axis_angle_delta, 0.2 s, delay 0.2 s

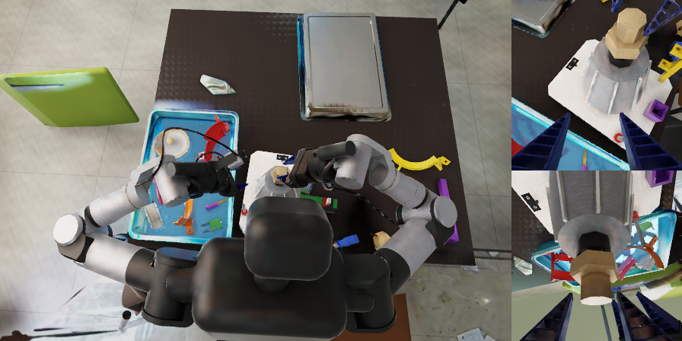R 339 -35 325, 18 50 -85, -93 36 2, 50. L 326 89 300, 33 -63 -70, -89 -46 0, 57. Camera -47 22 1341, 35 2 -94, 4 -100 -1

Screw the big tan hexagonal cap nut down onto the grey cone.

right position: -0.4 -1.3 3.2; rotation: -0.96 0.28 0.01 7.7; gripper: 5.2
left position: 1.6 2.2 2.0; rotation: 0.47 -0.88 -0.05 3.2; gripper: 5.7
